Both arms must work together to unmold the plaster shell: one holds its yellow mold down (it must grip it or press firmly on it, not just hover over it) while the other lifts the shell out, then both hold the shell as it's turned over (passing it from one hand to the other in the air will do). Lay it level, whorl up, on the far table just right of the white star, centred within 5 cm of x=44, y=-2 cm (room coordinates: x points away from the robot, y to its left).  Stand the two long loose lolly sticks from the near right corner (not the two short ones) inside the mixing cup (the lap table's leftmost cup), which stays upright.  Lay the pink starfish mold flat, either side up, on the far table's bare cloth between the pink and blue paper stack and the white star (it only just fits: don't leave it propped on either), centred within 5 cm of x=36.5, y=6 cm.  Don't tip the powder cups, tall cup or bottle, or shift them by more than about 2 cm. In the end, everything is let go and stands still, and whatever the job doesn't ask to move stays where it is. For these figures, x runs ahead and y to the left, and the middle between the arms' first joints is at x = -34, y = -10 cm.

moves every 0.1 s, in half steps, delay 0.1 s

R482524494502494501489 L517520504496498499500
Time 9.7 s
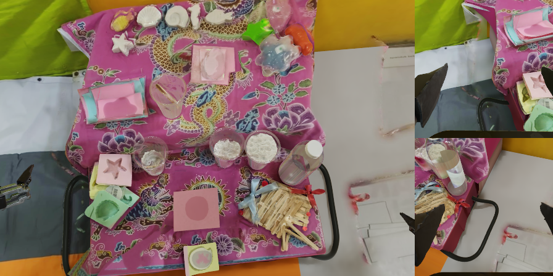C568 R597700301462559571589504545093e575678176 L399696321512556582599503483093e381655170

R465548491505488505489 L533542508492494500500
R455564487506488507491e492482469 L548552508491494498500e476502535
R473540491503494505500e513468464 L533528506e463476526
R473544484501492504488 L530528505494498501500
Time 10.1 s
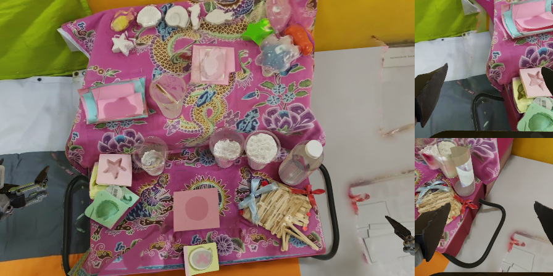C568 R590709300455554571586504551082e573676173 L406704322509560579599502487093e379657174

R464552487505486503489 L535542507492494500500
R455564485506486507491e510480483 L551552507489496499500e485516547
R473540491503492503500e526470479 L529530507494498500500e469486539
R473546484500492502488 L524530506494498501500
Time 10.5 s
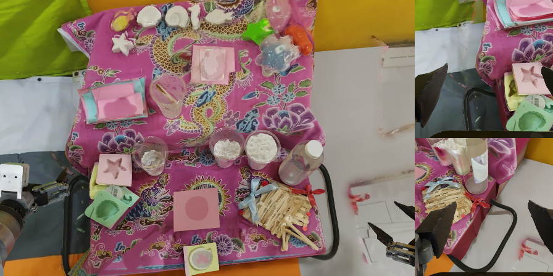C568 R583718298448550569581503559070e575673170 L413712324506565576600502490093e377660182

R464550487505488505488 L531542508492494500500
R455564485506486507491e513494501 L545554507491494498500e504532547
R475542492501492504500e524484496 L525532508496496499500e481498540
R474542488501492504488 L524534506494496500500
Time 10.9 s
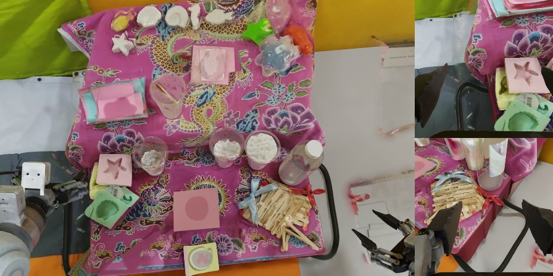C568 R577727296442547567577503564061e576672169 L419720324505568573600500493093e377663188

R464550489505490505488 L531542508492494500500
R455564485506488507491 L545554507489494499500e516538547
R472540489503492503500e518496506 L524532506494496501500e490504542
R473540491503492503488e523494509 L523530509494498501500
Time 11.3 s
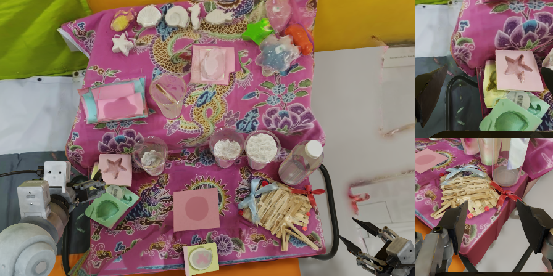C568 R570736294437542565572502569050e577673171 L425728326502572569600500497093e379668195

R464552487505486503488 L531542508492496500500
R459562486503488505491 L541550508491494498500e522532544
R475540490501492504500 L524534506494496500500e498506542
R479532491503494503488 L516526506496496501500
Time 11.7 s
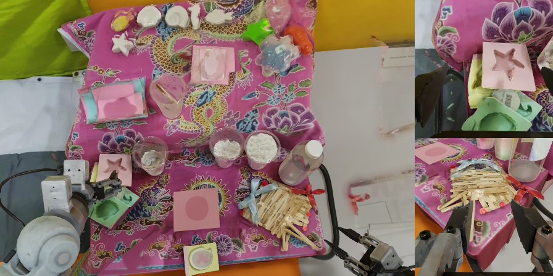C568 R564745292430538561566501575037e580674175 L432736327500576566600500501093e381673203

R478530493505494503488e514504515 L514526507496496501500
R478532493501494504491e516502514 L521526503494498500500e499504535
R483526492500494502500 L512520505e486492541
R486520495 L506514507499498502500
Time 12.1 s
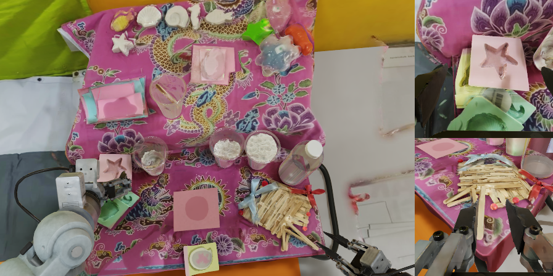C568 R560750291428536559563500577027e581676177 L435740328499577563600500502093e381673208

R488516495500496502500 L508516500
R491514496 L509512502e491492527
R493512498502496501500 L505510503498498500500e482484534
R493510498 L499508504
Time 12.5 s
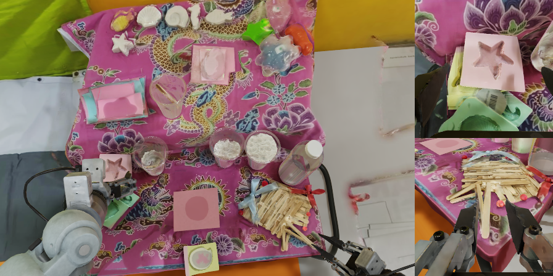C568 R558752291426535558562500579027e581677178 L437742328498578563600500503093e380673212

R493510498e512498505 L505508503
R493508498e511496503 L504510501498498500500
R495508495500498500500 L502506501e491490523
R497506497 Le487486522
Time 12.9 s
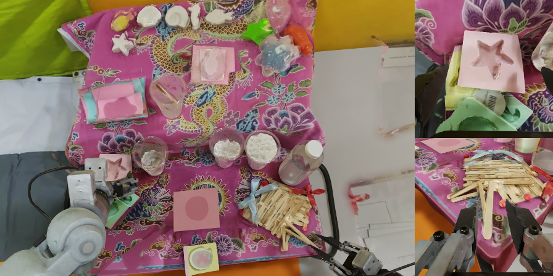C568 R557754290426534558561500579027e582677179 L439743328498579562600499504093e379672215

L495500503
hold
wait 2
R499512496500498500500 L499518502
R497520495 L500532506
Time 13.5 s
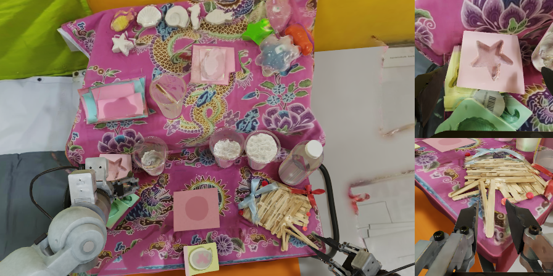C568 R557754290425534557561499580027e582677180 L438744329497578562600500504093e379671217

R499518496500498500500 L501528504
R500514498 L500522506
R500514498 L501520510e499498519
R500514498 L500522508e497496519
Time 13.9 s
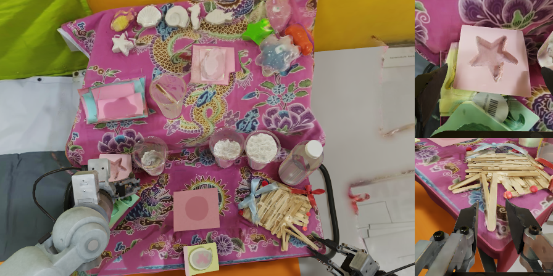C568 R557757290425534557560499580027e582678182 L438749330497579562600500505093e380672218

R498510499 L497514505
R498508499 L497512503
R498506499 L499510504
R500508498 L501510504
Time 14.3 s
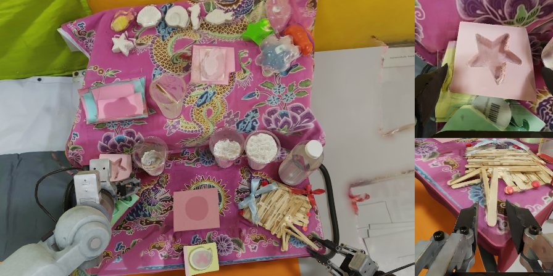C568 R557759290425534557560499580027e582679183 L438752331497579562600500505093e379672220

R500506498 L501510504
R498508499 L501510506
R498508499 L500510506e500498515
R498506499e507498504 L501506504e497496513
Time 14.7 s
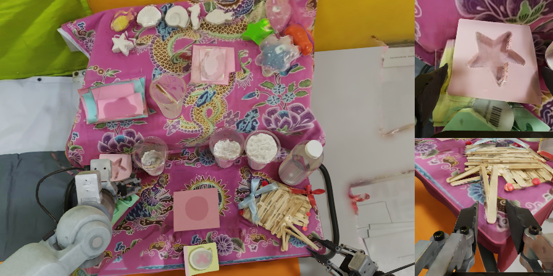C568 R557760290425533557560499580027e582679183 L438754332497579562600500504093e380672221

R499506496
R499506494
R500506494
R500506494
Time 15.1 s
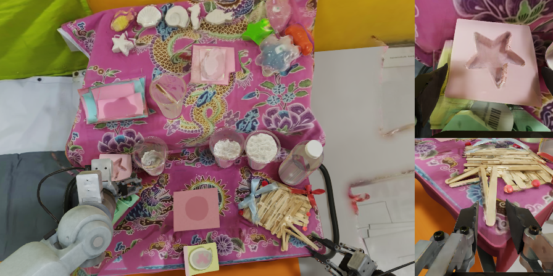C568 R557760290425533557560499580027e582679184 L438754332497579562600500504093e380672221

R500506494
R500506494
R500506494
R500504494
R501504496
R501504496
R499504496
R499504496
R499504496
R499502496 L500500500500498500494
R499500496 L500500500500498500494
R499500496498498500494 L502500500500500500488
R500500498498498500494 L502500500500500500488
R502500500498500500488 L500500500500500500488
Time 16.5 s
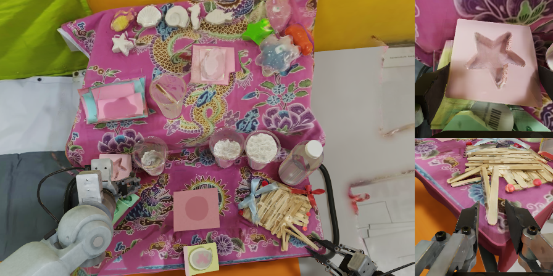C568 R557760290424533556560499580023e583679183 L438754332497579562600500505084e380672221

R500500500500500500488 L500500500500500500488
R498500499500500500489 L500500500500500500494
R500500500500500500492 L500500500500500500494
R500498500500500500493 L500500500500500500494
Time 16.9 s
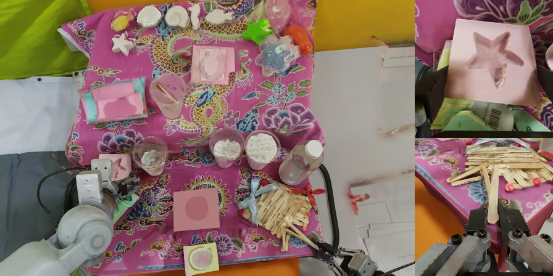C568 R557760290424534556560500580009e583678183 L438754332497579562600500505084e380672221

R498498500500500500495 L500500500500500500504
R498498500500500500495
R498498500500500500495
R498498500500500500495
R499498502500500500504
hold
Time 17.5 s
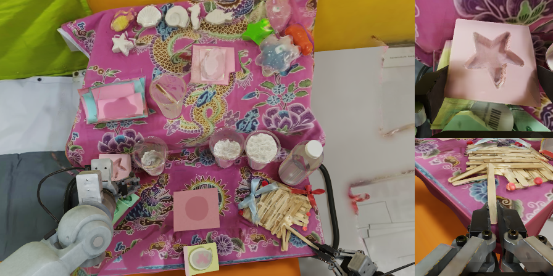C568 R557760289424534556560500580008e583678182 L438754332497579562600500505084e379672221

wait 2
R499476502 L497480497
R497452503 L495462495
R477440508504490491500 L491436496
R458440515508480483500 L492424492
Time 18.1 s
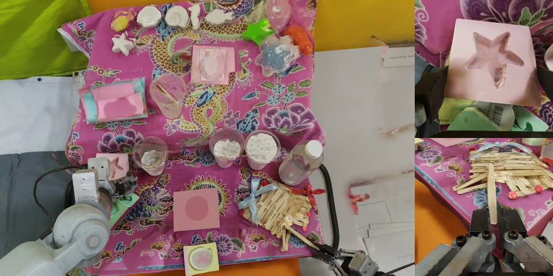C568 R554753289424538553556498583008e584676180 L436747331497579561600500505084e377669221

R436438523511474479500 L495414495501494498500
R423442522510470477500 L501412498500488494500
R415440522512468476500 L507412502502486491500
R417440523512468476500 L505410503502486493500
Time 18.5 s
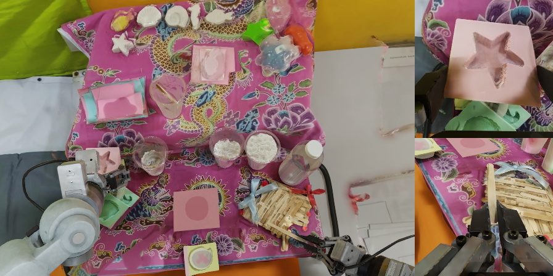C568 R542745292422548541540487591008e587674180 L435733330495580560599497513084e375667221

R415440524512470476500 L504416509502484493500e498494525
R415440524512468476500e514514538 L507422519502484491500e500496533
R419444523511470479500 L503440528501488496500
R428448527510474481500 L502454532501492496500
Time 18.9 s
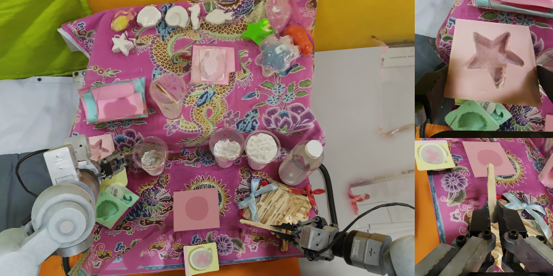C568 R527736296425559528517476596008e590675186 L435719332491580559597493524084e375667226

R443460519507480486500 L503468528501494498500
R444464523509480487500 L494478534498494500500e501490543
R441468528508476483500 L498484542e502484555
R442464530507478486500e526510586 L491484546498496500500
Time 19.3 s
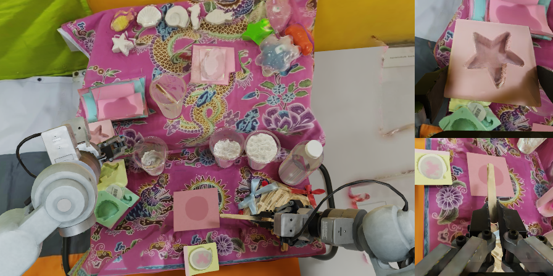C568 R516730300429568520500471596008e593679198 L435713339491581559596492527084e378667233

R443464533507480486500e527506596 L495494545496496501500
R443472535506478484500 L499498552496496501500e510488555
R440470538509478485500 L494500555496496501500e505478559
R443472542507480486500e505500616 L491500554
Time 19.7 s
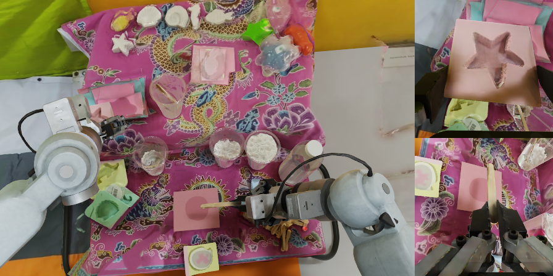C568 R505725308435575514483468593008e595681219 L434713349489582556595493529084e380665243

R441474542504480484500e504492627 L495500553496496501500
R446476547506480484500 L497502552494496501500e512480555
R464484530506486490500 L495500536e498468542
R462486530504486491500e498478587 L493498535
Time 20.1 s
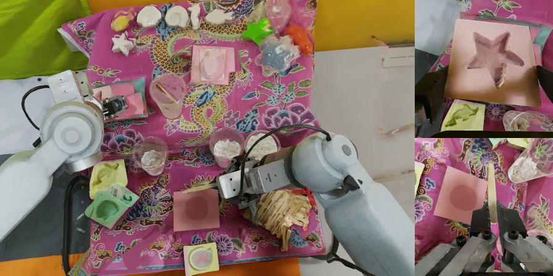C568 R494720316441581508468468589008e593680243 L434713359487583554595494531084e383662254

R456486538503484487500e492468612 L496502540496498501500
R449478552506482484500 L497500550496496499500
R463486532503486489500 L495500536e501468537
R461486533503486489500e478466584 L493502537498496500500e500462539
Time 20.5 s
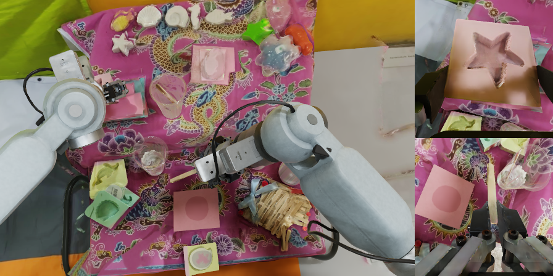C568 R486717323447585505457468585008e589676260 L434713366488585552594494533084e385659260

R457486540504484484500e472452600 L492500548497498503500
R449478550506480484500 L496498555496496501500
R467488531504488491500 L496500534
R471496532503486489500e472454567 L494506534496498499500e509470535
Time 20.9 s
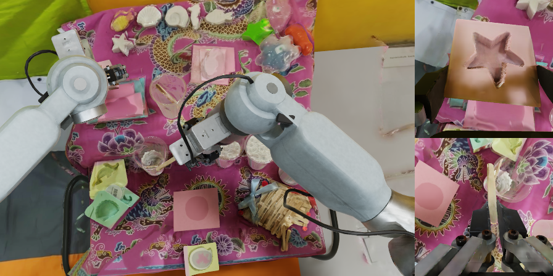C568 R477715331456590502445471578008e580667278 L433713376486586549594495535084e388653268

R470500535504482483500e467440579 L496510542494498500500e513462542
R465492542506482484500 L490504548
R479496524504490491500 L493504529
R488502518502492491500e485458539 L493514520494498500500
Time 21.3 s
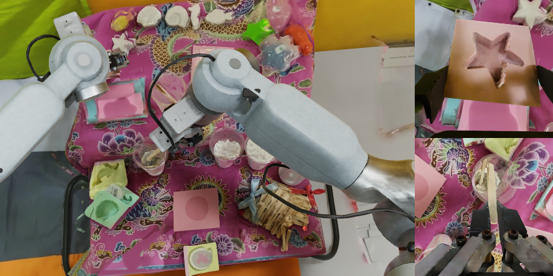C568 R472714336463593502436473572008e574660288 L433714382486587547593496536084e390649273

R490504517502490491500e486448543 L497514521494500500500e511472526
R489500521504490491500 L497514521496500499500e507468527
R491502515502492491500 L492512517496500501500
R490502509500492494500e489460528 L495510512496498499500
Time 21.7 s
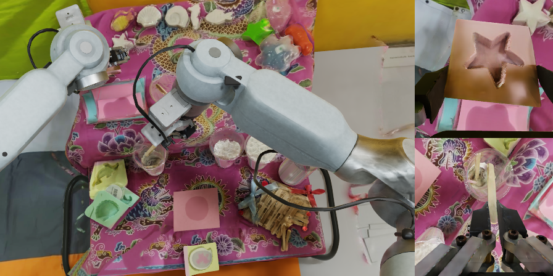C568 R470715339469595501430476567008e571653294 L432717386487589544593496536084e392646277

R494500510501494496500e497454528 L501508510
R499500513503496495500 L499506511498500499500e503478514
R498502509501496496500 L499504511e502474516
R493500506e493462520 L495502512498500500500
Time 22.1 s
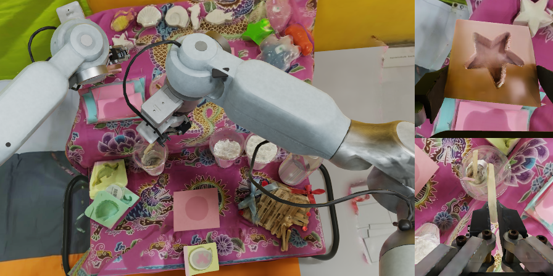C568 R468715341471596501427478565008e569647298 L432719388488590542593496536084e393644279

R494500508501496498500e496454524 L496506509
R505500511 L501504504
R503500503 Le501490506
Le499490504
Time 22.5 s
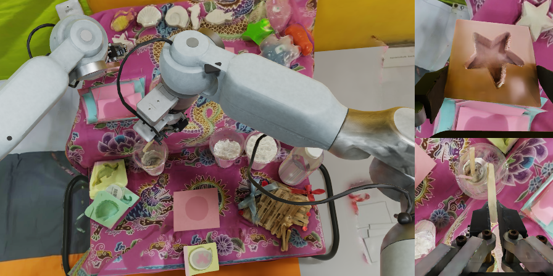C568 R468715342473596501426478564008e569643300 L432720389488590541593496536084e394643280

hold
hold
hold
hold
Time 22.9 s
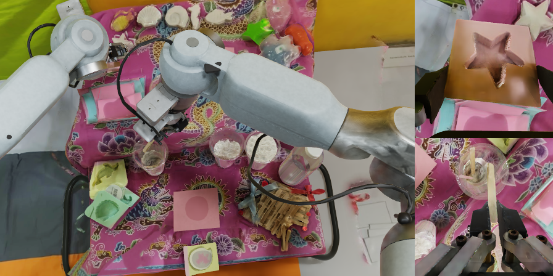C568 R468715342473596501426478564008e567643301 L432720389488590541593496536084e394642281

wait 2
R492524494509502485500 L500514506
R487548489518504473500 L500528515498498500500
R478560479519504470500 L499538511
R485560483517504471500e429478520 L499542502
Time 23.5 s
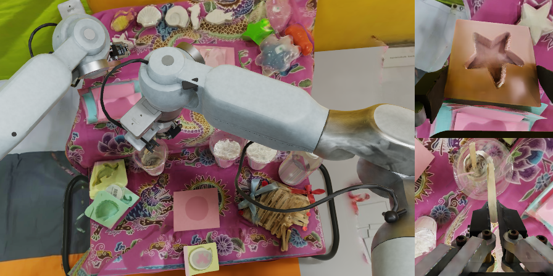C568 R465723341487599511425483564008e561642302 L433723391488590541593496537084e396642282

R492558492510502483500e452482514 L495540497
R498550500504500493500 L497532497e503496503
R509546502 L501526498e501492506
R502538500 L500518500
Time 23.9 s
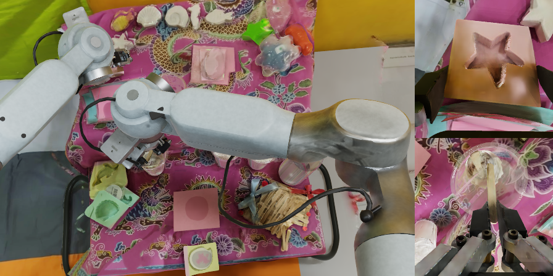C568 R464733340495599515425486564008e554641304 L432730391487591541593496537084e398643283

R500530500 L502512500
R502524500 L503510497
R502520500 L503512497
R501516498e499496502 L503512495
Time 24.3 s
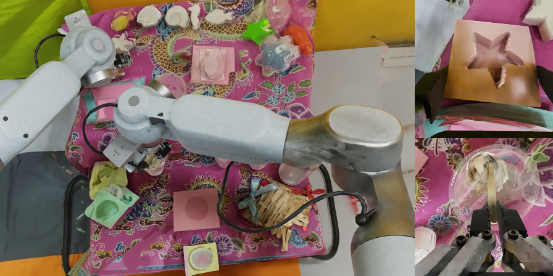C568 R464737340495599515425486564008e553643303 L432731391487590541593496537084e398643283

R500514500e499492502 L503510495
R502512501 L503512495e499490502
R500510502 L503514495e499490504
R500512500 L499512496
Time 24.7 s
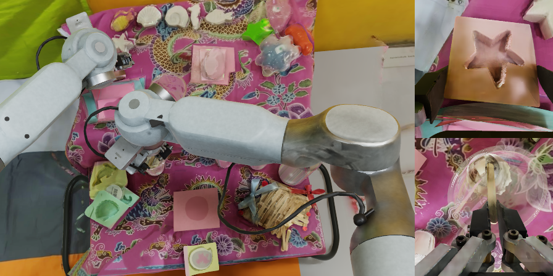C568 R464740340495599516425486564008e552643303 L433733390487590541593496537084e398642283

R500510498 L498506499
R501504498500500500514 L498504499500500500514
R500500498500500500513 L500502498500500500509
R500500498500500500510 L500502498500500500507
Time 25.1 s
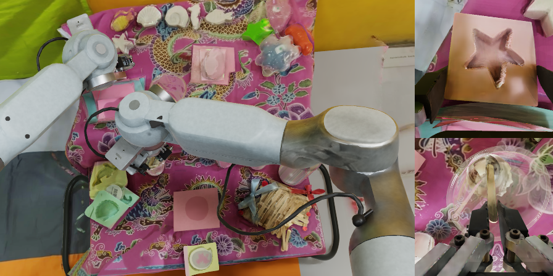C568 R464741340495599515425486564017e552644303 L433733390488590541593496537088e398642283

hold
hold
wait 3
R500484500 L501476496
R500468500 L500448494
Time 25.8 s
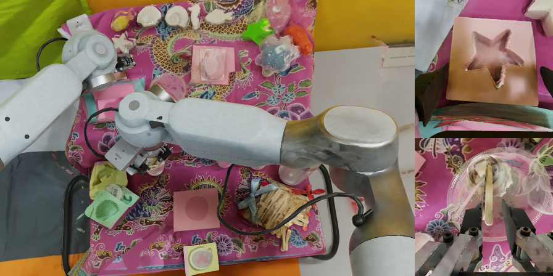C568 R464739339495599515424486564019e552643303 L432731389487591540593497537091e394640282

R499462502 L506432482503514497500
R499466502 L510432466507524496500
R500472502 L507444455507526496500
R503472495499502502500 L519454446507528496500
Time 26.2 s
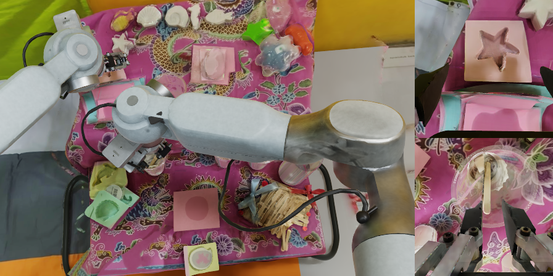C568 R464734339495599516424486564019e553640304 L432720383494589544596494526091e386637276

R506474490497504503500 L521462437507530496500
R505480488e516478506 L515474445505526497500
R509486479493504506500e525484502 L516486442505526497500e453470454
R517490469490508509500 L517492431505528497500e452468448
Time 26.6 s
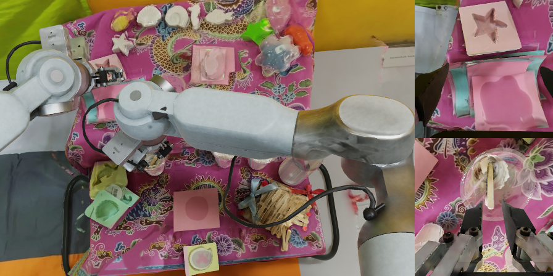C568 R465730336493599513426486566019e557638304 L435715372505587549599490507091e374632266

R520494472492508508500 L511494439506524499500
R514494467490508509500 L514492441505526497500
R514496459488508511500 L517494431505528497500
R514496467490508509500 L508498436504522499500
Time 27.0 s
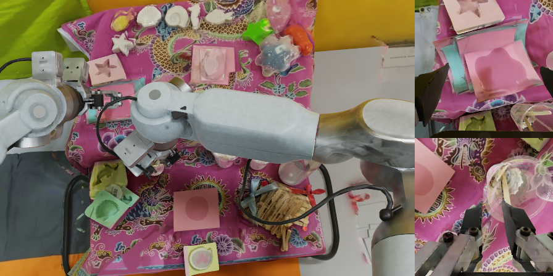C568 R470729330488599506432487572019e565639303 L435713360516585551599489489091e366628256

R515500463490508509500e536502489 L516498436505524497500
R514500459488508509500e540504486 L515494432507530496500e469468444
R518504466491506506500 L506498436503524497500e475468453
R516508465490508509500 L511496439503524497500
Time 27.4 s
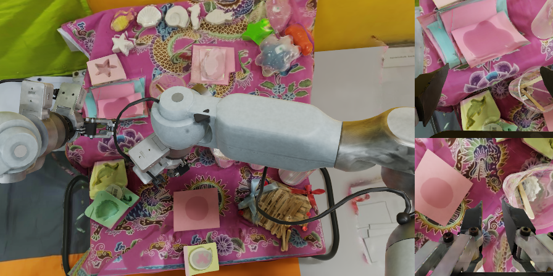C568 R473730323483598500436489576019e572641299 L437713347526582550595487471091e360624244

R514508459488510511500 L516492436507528496500
R516510465489508507500 L510498442505522497500
R513512462490508509500 L516504440505522497500
R514514457488510511500 L524508434507528496500
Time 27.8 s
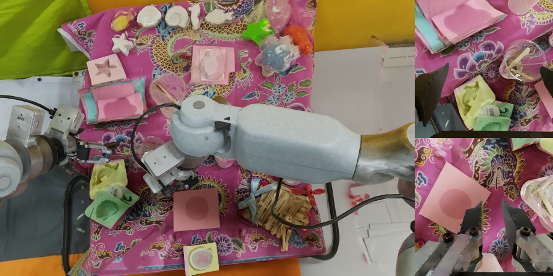C568 R475732315476597494441490580019e579645295 L440711336537579549588487454091e356620235

R517516463489508507500 L517512440503522497500
R514516465489508507500 L521516445503522497500
R513516462490510511500 L529518443505526497500
R518518464490508509500 L523522445503522497500
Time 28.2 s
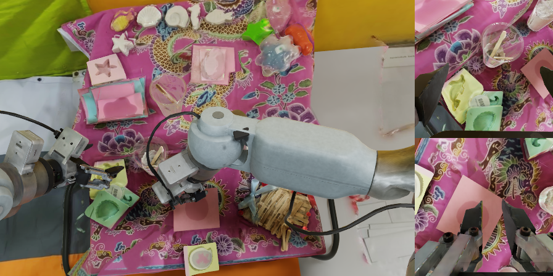C568 R479736308470595489448493585019e586649289 L445714324547576545578488438091e355619229

R513514462489506507500 L526524450503520497500
R511514462490508509500 L534528448506524499500
R515516463490508509500e531524459 L534532448503522497500
R516516465490508509500 L535536452503522497500
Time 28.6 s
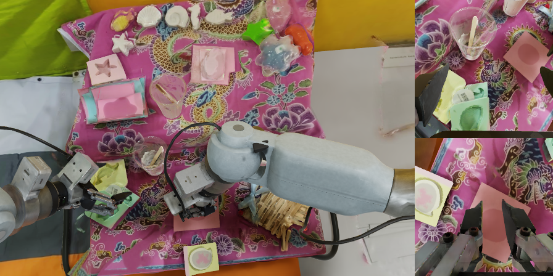C568 R483740299463592483453497588019e593653282 L452720313557573539565489425091e355620228

R510512468492508508500 L537540453505522497500
R512514468492510508500 L537544453503522497500
R510512468493512506512 L537546453504522499494
R511512472497514503512 L538544457506522499494
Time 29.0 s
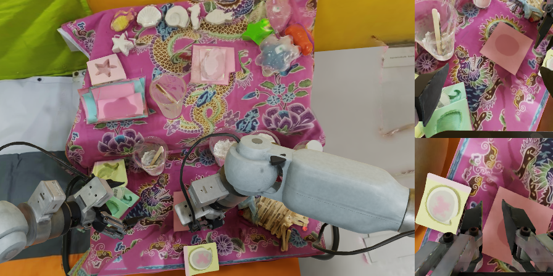C568 R485743294459589482459500591022e598656275 L459727305563570533554492416090e356622230

R508510473499514504509 L539546453503522497500
R506506482499508502500 L522532472502514500500
R508506482499510502511 L520532474502514500500
R506506482500514502510 L531536467504518499500
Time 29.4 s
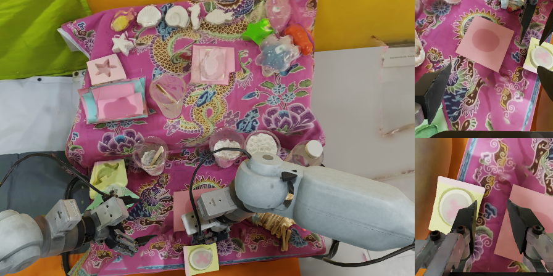C568 R486744291455588485466499594033e602657269 L466733298568568527542494410086e357627235

R511510472499514502508 L539548453503522497500e513540519
R504504483499508502500 L524530471502514500500e508528506
R507504486499510502511 L521530476502512500500
R506506484499514502510 L532534471506518499500
